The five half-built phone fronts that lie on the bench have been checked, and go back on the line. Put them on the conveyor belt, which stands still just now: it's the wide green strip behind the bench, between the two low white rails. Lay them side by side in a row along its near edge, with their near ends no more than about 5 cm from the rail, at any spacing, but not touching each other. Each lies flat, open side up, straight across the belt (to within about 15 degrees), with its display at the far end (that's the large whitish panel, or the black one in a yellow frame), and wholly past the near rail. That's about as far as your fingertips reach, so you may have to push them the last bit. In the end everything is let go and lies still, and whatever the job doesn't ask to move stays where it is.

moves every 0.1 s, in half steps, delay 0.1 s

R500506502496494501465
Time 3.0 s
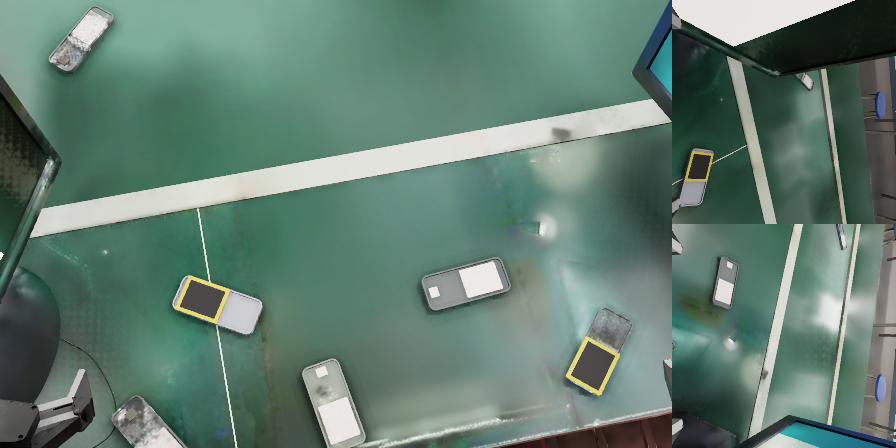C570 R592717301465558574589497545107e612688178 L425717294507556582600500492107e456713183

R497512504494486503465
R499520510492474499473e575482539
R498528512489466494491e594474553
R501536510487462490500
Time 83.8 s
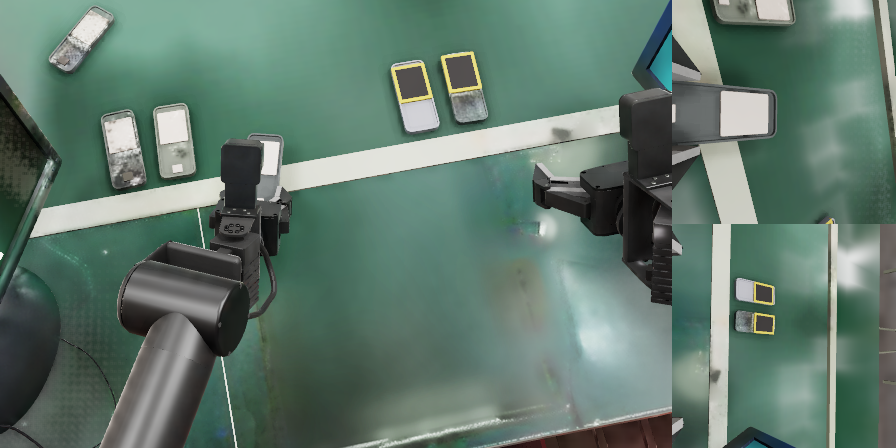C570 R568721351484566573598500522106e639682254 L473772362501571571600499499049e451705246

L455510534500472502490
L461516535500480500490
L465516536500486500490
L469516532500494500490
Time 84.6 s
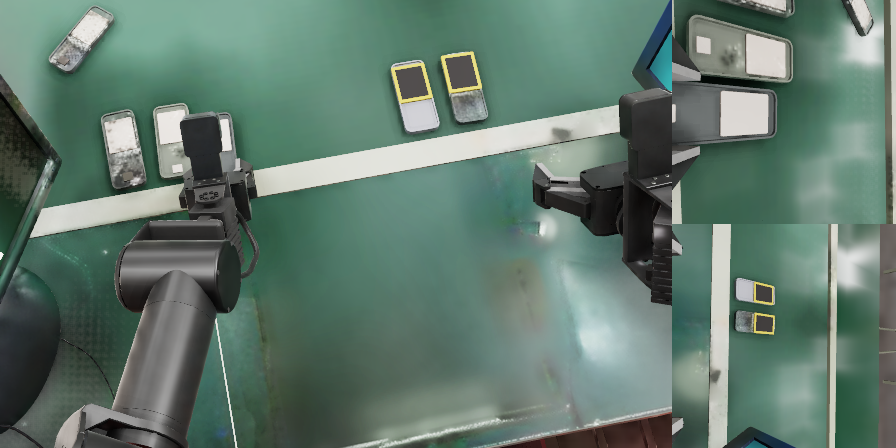C570 R568721351484566573598500522106e639682254 L460778373489571570599500516049e459696260

L503504508
L503502505500500500514
L504500503500500500511
L502500500502500500508
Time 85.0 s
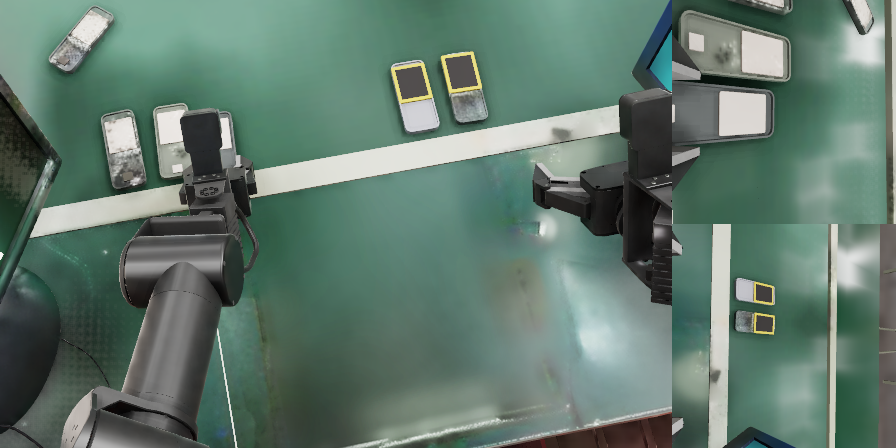C570 R568721351484566573598500522106e639682254 L460778374489571570599500516058e461693263

hold
L502504498e495496503
L500504498e495494505
L494498501
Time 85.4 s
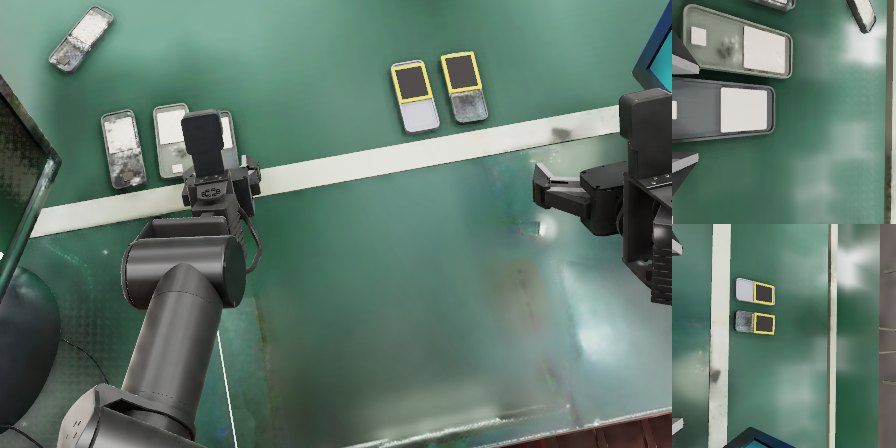C570 R568721351484566573598500522106e639682254 L460778374489571570599499516059e460694262

L500498486504500503500
L506500469506500501500
L508510457506500499500
L510516455504500499500
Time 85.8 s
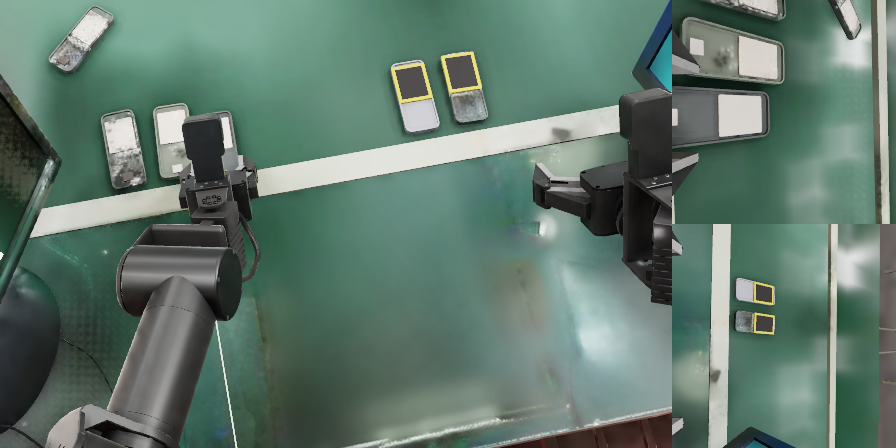C570 R568721351484566573598500522106e639682254 L459776371487567573599501516059e455698256

L515516466502502498460
L513514476500502498460
L514510486500502498467
L513510492500502498486
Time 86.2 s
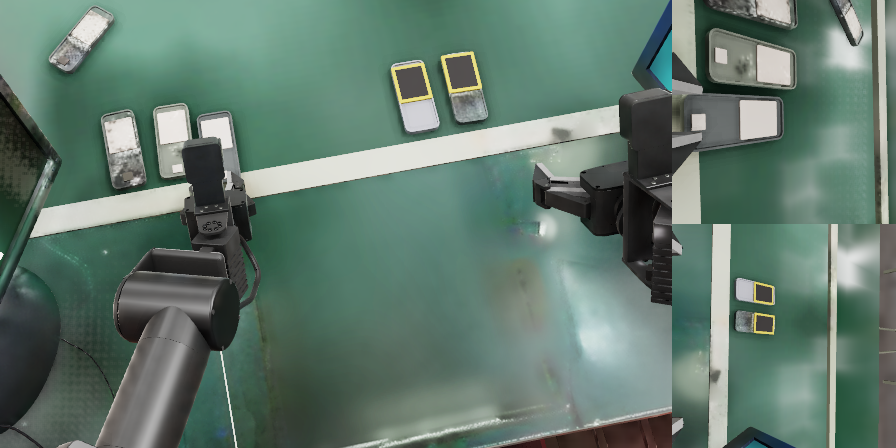C570 R568721351484566573598500522106e639682254 L460777367487565575599501516020e452702251

L512510502498502498495
L511510508
L512504516
L512502518e506478531
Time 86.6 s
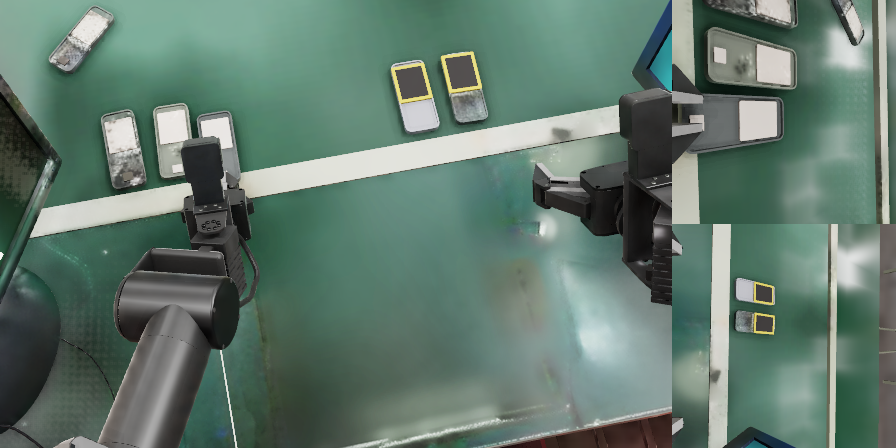C570 R568721351484566573598500522106e639682254 L459778369487565575599501516015e454701253

L510502517e506476531
L504500517
L504502515
L504504513
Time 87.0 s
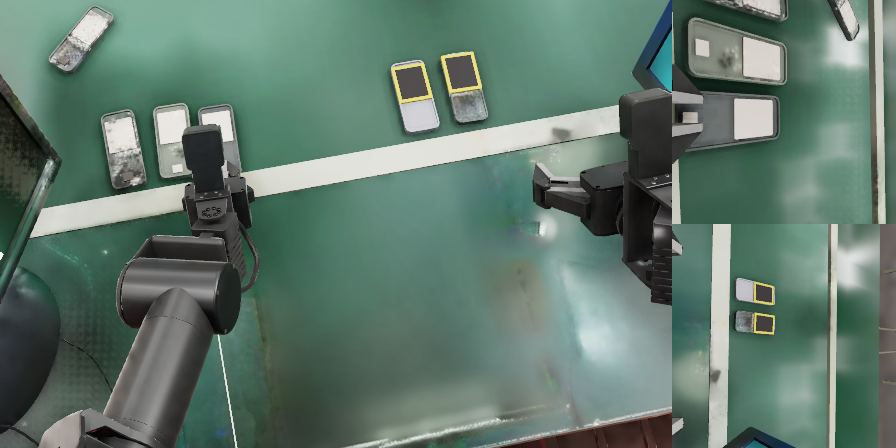C570 R568721351484566573598500522106e639682254 L460777373488565575599500516015e456697258

L505504511
L503504505
L503500505
L501500508
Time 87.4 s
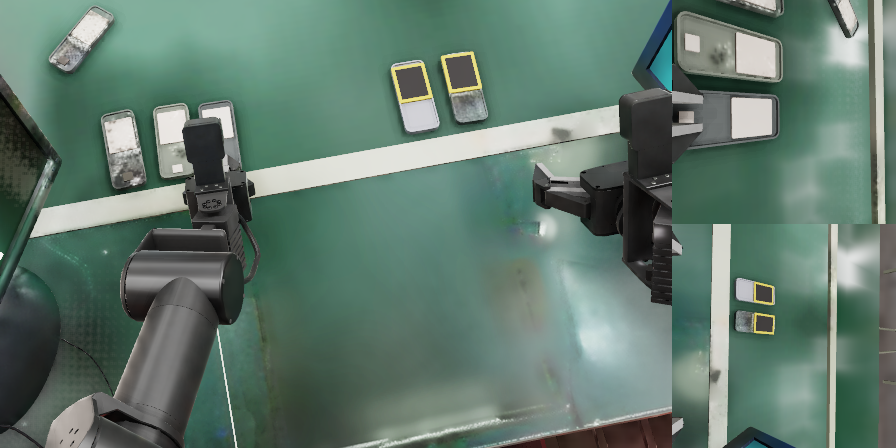C570 R568721351484566573598500522106e639682254 L460777375488565575599500515015e459695261

L503500510
L501498508
L501498504
hold
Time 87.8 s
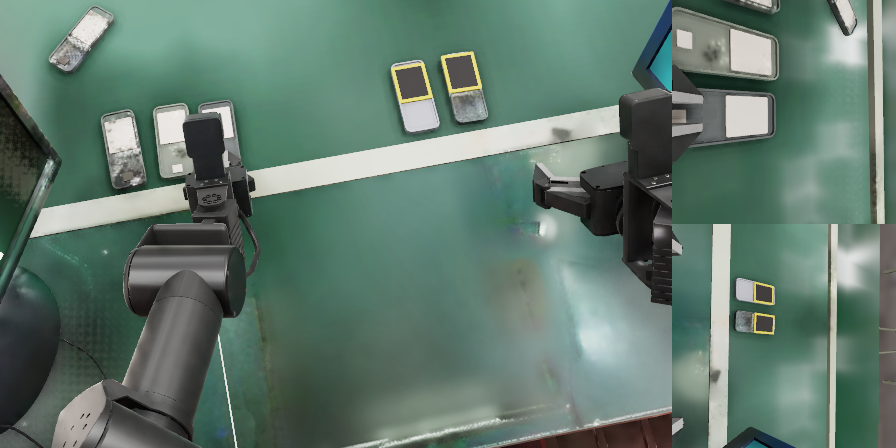C570 R568721351484566573598500522106e639682254 L460777376488566575599500515015e461693263

hold
hold
hold
hold
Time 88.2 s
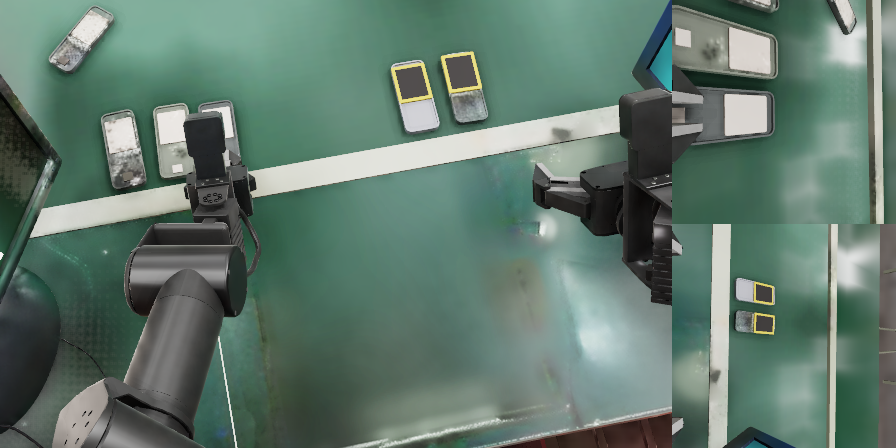C570 R568721351484566573598500522106e639682254 L460777376489566575599500515015e461693263

L496502499
L493490491
L495478481
L482454453500500500540
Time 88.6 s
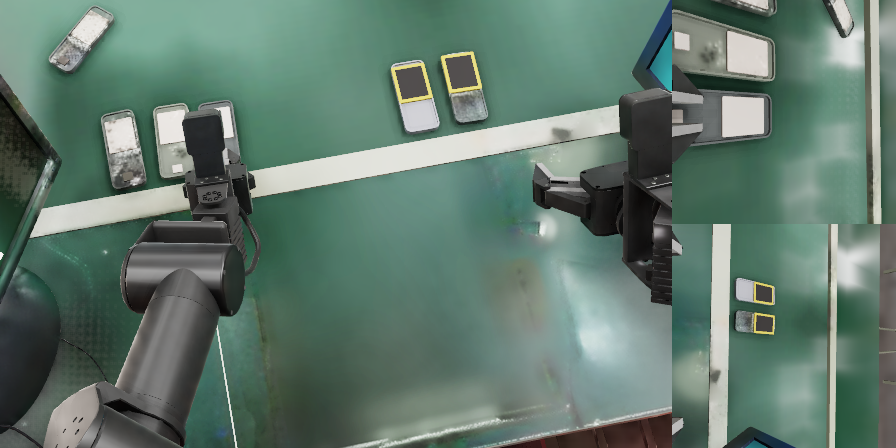C570 R568721351484566573598500522106e639682254 L460775376488565575599500516015e457694260

L473436430500500500540
L468422423500502498540
L468424421500502500540
L468422425502500500540
